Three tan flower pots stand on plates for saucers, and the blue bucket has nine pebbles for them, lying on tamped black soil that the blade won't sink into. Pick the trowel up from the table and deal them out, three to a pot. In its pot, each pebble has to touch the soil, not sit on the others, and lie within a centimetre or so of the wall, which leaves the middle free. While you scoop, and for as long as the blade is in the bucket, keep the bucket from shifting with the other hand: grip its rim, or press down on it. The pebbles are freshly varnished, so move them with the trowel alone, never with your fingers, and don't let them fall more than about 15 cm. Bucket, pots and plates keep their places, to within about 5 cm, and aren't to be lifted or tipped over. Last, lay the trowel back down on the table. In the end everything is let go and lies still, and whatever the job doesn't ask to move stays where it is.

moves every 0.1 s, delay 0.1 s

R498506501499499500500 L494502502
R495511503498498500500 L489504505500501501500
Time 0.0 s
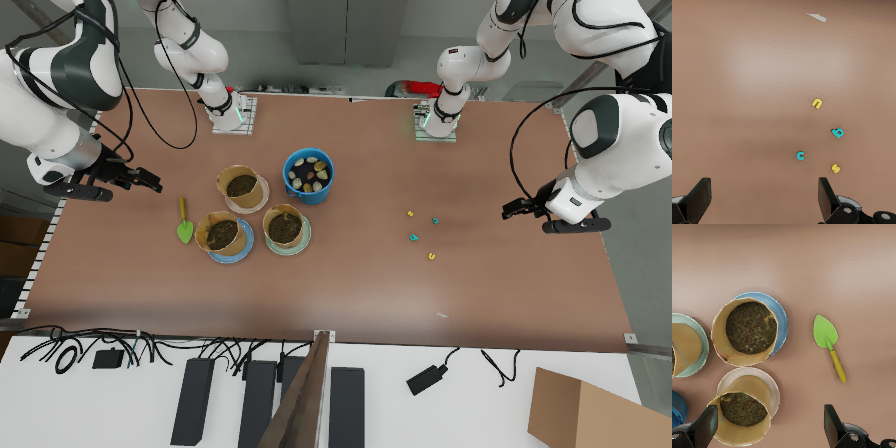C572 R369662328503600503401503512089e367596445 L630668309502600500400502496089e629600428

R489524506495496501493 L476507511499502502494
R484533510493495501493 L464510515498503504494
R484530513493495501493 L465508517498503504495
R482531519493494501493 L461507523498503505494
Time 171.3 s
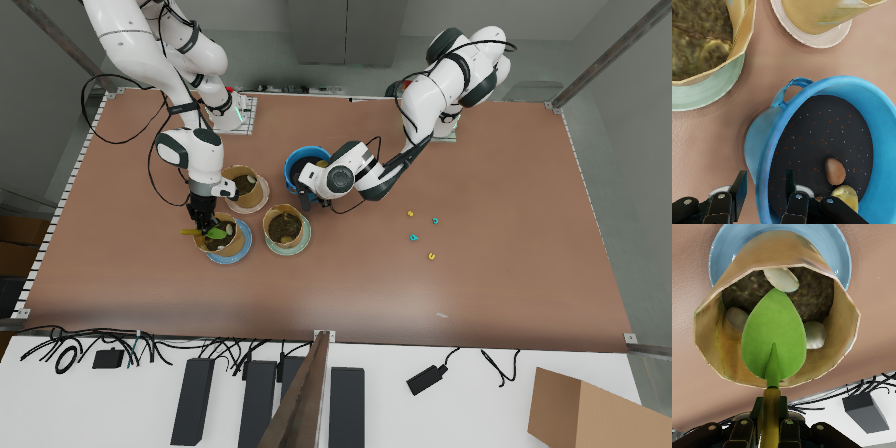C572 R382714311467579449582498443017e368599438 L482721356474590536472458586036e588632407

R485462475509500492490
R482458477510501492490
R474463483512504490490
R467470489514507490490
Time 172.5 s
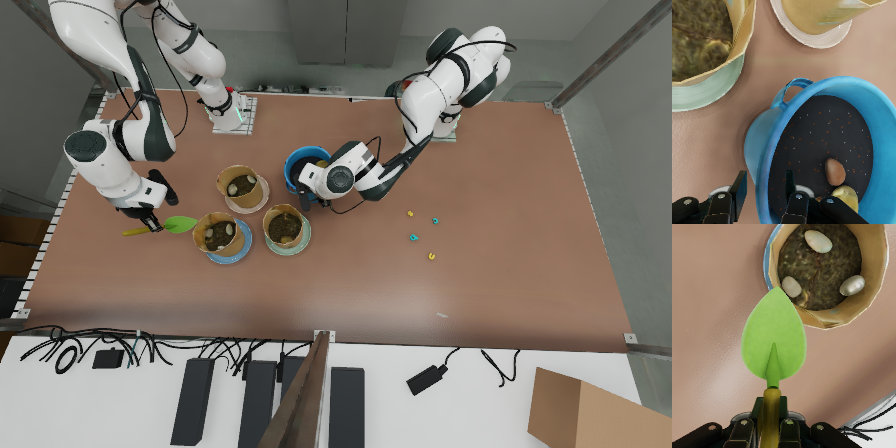C572 R354696311482597484566500425017e362600438 L482721356474590536472458586036e588632407

R488500490509503488490
R491500490508502489490
R494500489507501490490
R497500489505500491490
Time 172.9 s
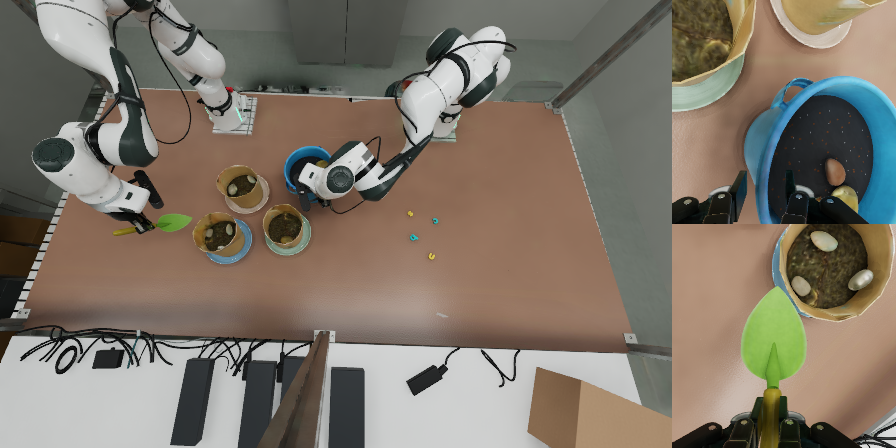C572 R349696312487599492561501421017e359601435 L482721356474590536472458586036e588632407

R498500490505499491490
R498499491505499491490
R496499492505499491490
R497499491504499491490
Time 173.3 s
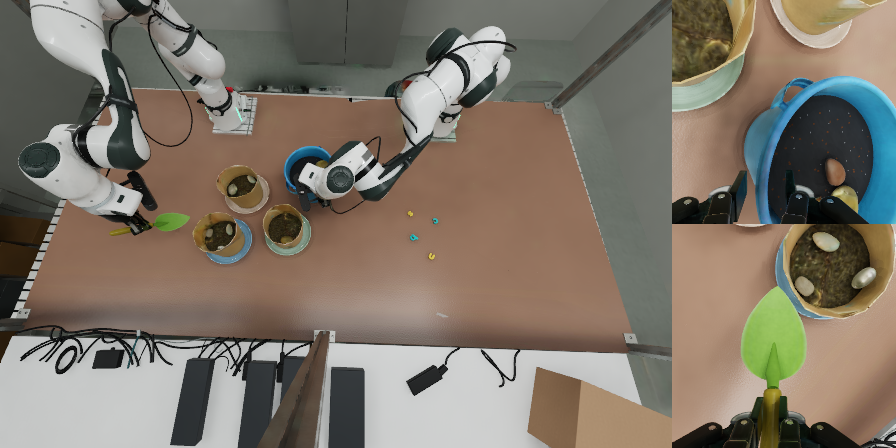C572 R346696312489599495559503419017e357602433 L482721356474590536472458586036e588632407

R499499490503498492490
R502500490503498492490
R505500490502497493490
R506500490502497493490
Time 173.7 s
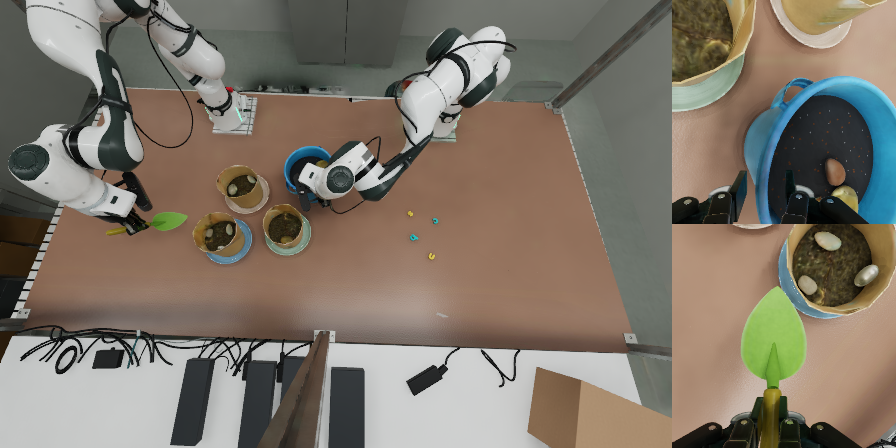C572 R344696313491600497557503418017e356603432 L482721356474590536472458586036e588632407

R506500490502497493490
R506500490502497493490
R503499488501497494490
R501497488499498496490
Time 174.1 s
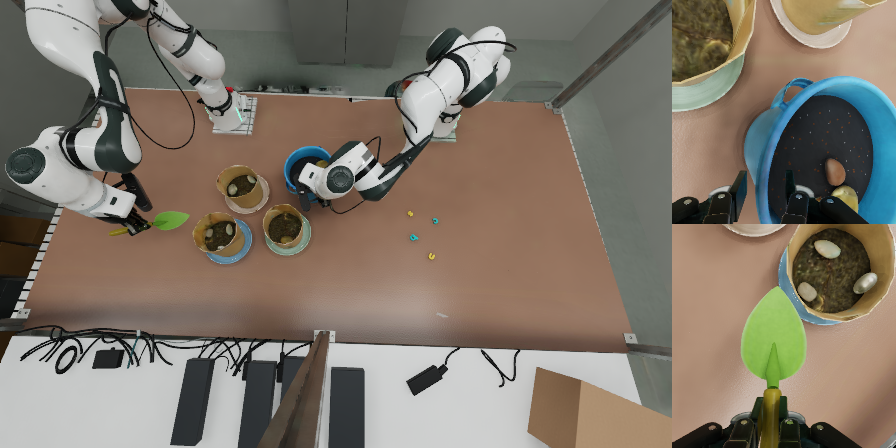C572 R346697313494600499559503419017e355604431 L482721356474590536472458586036e588632407

R500495491
R501494496
R502495500
R502496502
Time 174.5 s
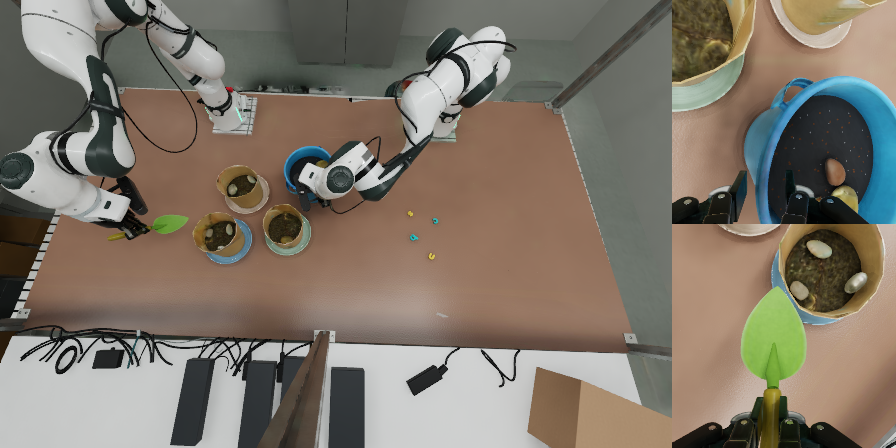C572 R345697309498600499560500420017e354606429 L482721356474590536472458586036e588632407

R501498503
R499499503
R498499503
R498499503
R498499503
R498499503
R499499503
R499499503
R499500503
R499500504
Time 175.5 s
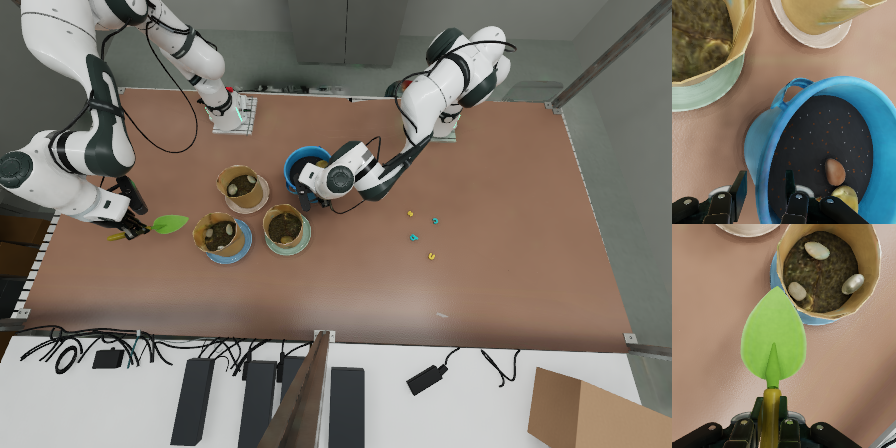C572 R346696309498600498560500420017e354605429 L482721356474590536472458586036e588632407

R499501503
R500501503
hold
hold
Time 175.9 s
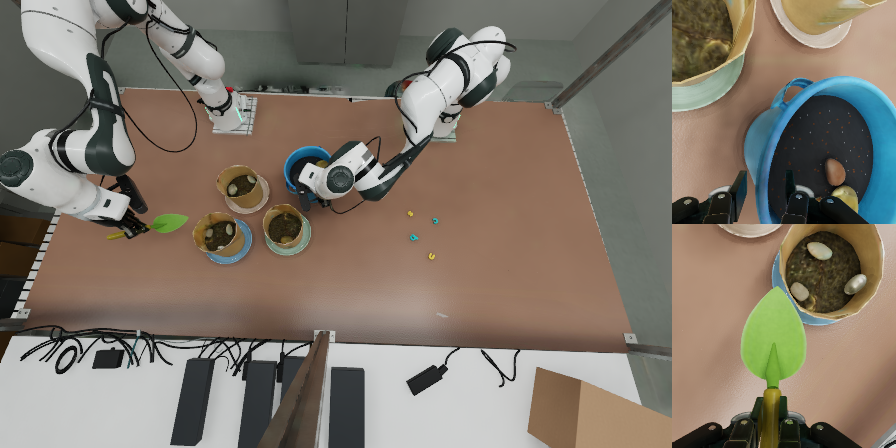C572 R346696310497600499560500420017e354605430 L482721356474590536472458586036e588632407

hold
R500500498
R500500498
R500500498
R506499496498499501490
R511498495496497503490
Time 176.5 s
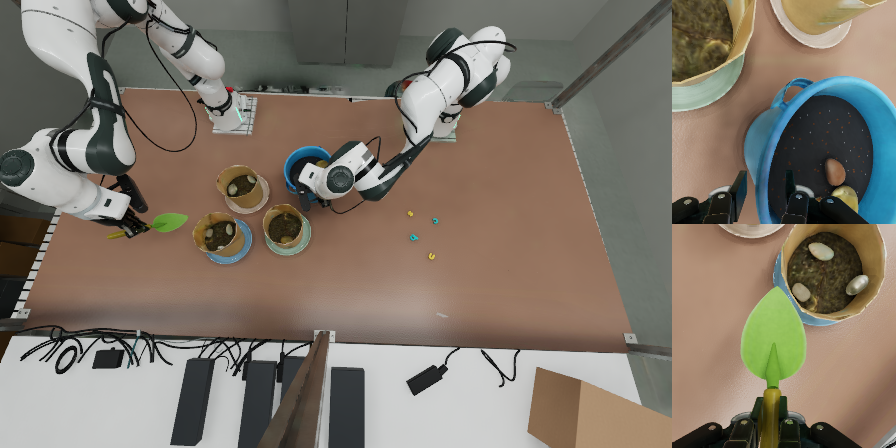C572 R346696310497600498560501420017e355605430 L482721356474590536472458586036e588632407

R525496493492494506490
R536494493489491509490
R543493495487488512490
R546492498486487514490
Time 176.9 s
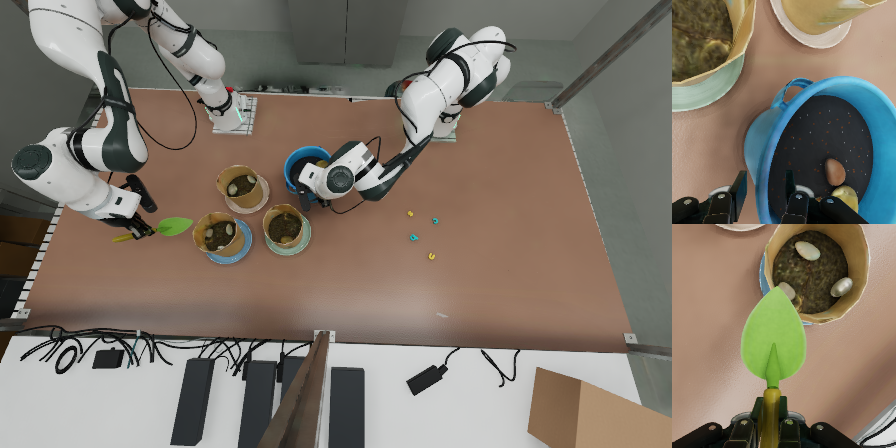C572 R353695307494599490565496424017e357603432 L482721356474590536472458586036e588632407

R534494501489490511490
R532495502489490511490
R532495499488489512490
R524496498490491510490
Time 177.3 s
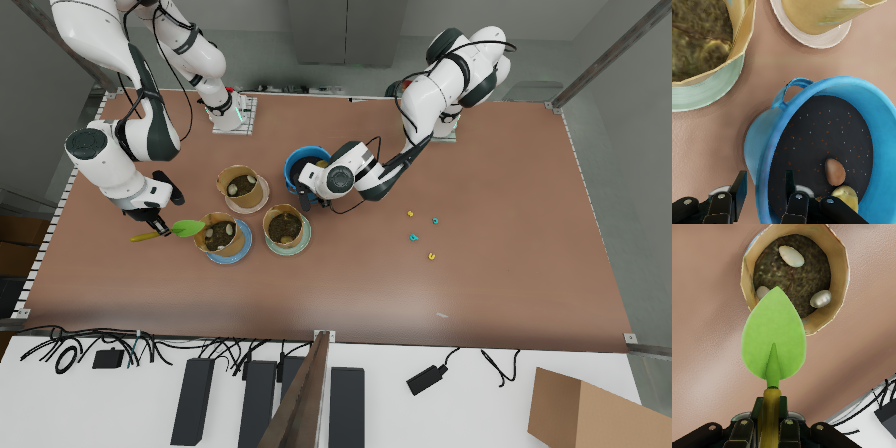C572 R366693306486596476573494432017e363600438 L482721356474590536472458586036e588632407

R530499500489490510490
R532501500487490510490
R529511503486491512490
R526521508487493512490
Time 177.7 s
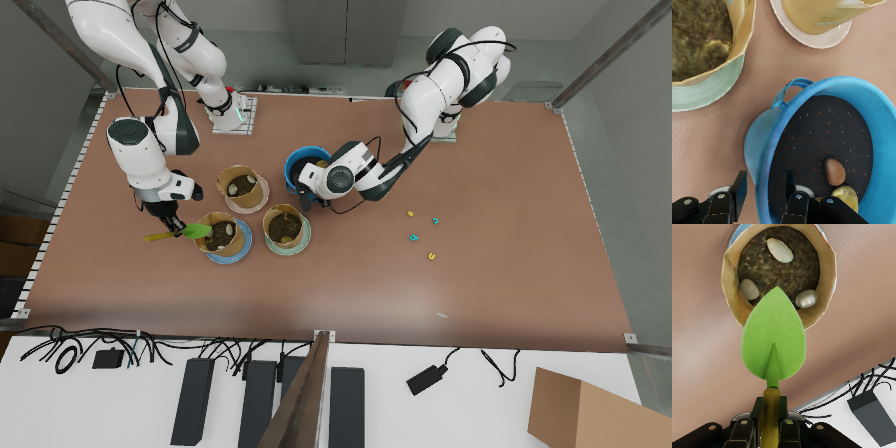C572 R375693305480591463580494440017e366598441 L482721356474590536472458586036e588632407

R519531511488496511490
R513532511490498510490
R507524507492498507490
R505520502495498505490
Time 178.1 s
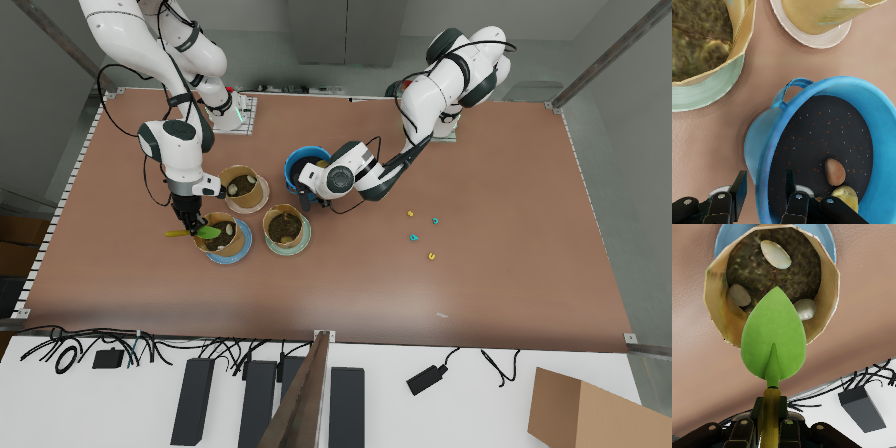C572 R381703309471583453582496443017e368598442 L482721356474590536472458586036e588632407

R504517497496498503490
R503517494496499503490
R504513492497499502490
R506515491
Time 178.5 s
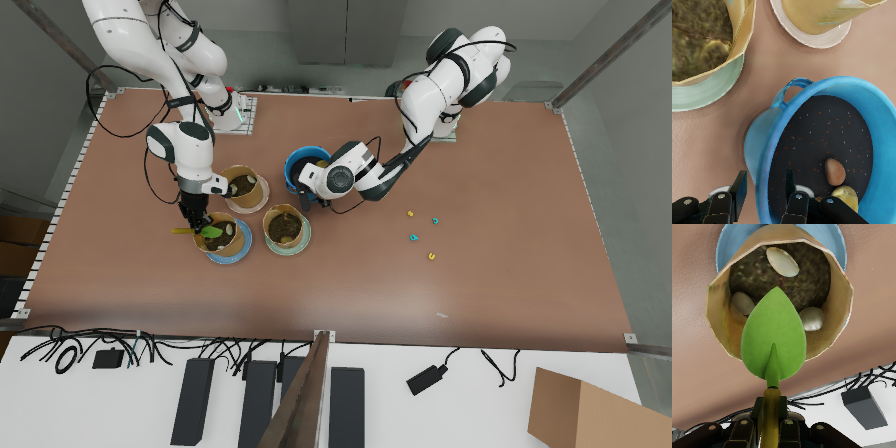C572 R381707311468580450582497443017e368598441 L482721356474590536472458586036e588632407

R506514490
R505514489
R505514489
R505513489
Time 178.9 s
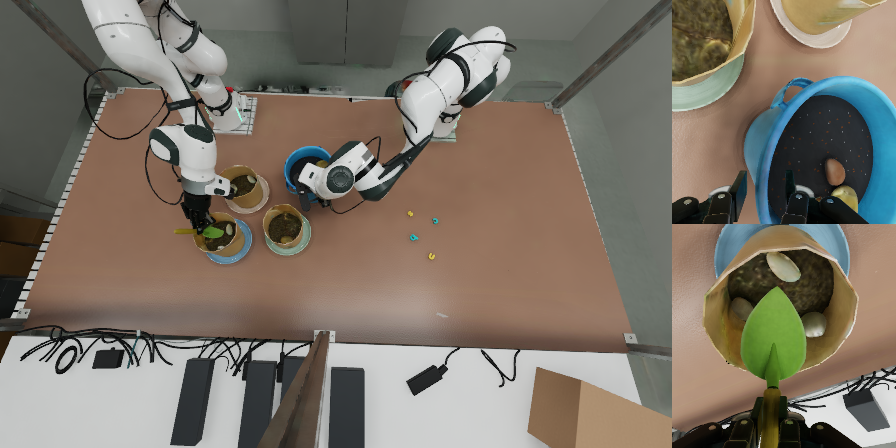C572 R381710311468580449582497443017e368598440 L482721356474590536472458586036e588632407

R506513489
R506513489
R506510489
R506508489
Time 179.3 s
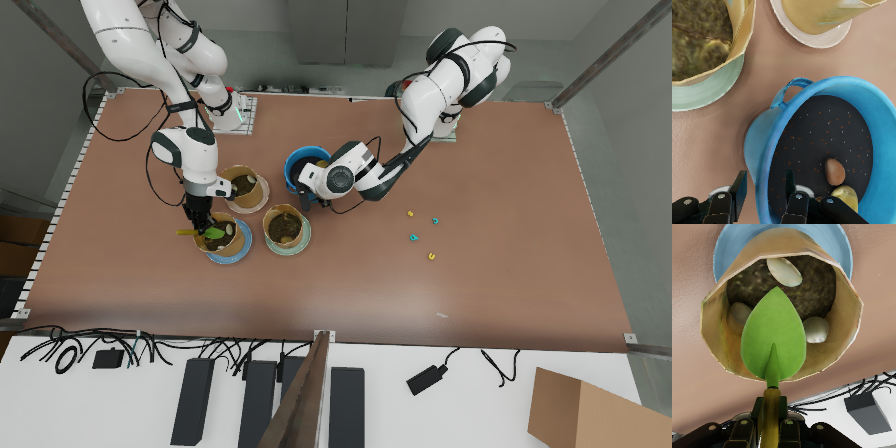C572 R381713311468580449582497443017e368599439 L482721356474590536472458586036e588632407

R506505489
R505504488
R505504488
R505504488
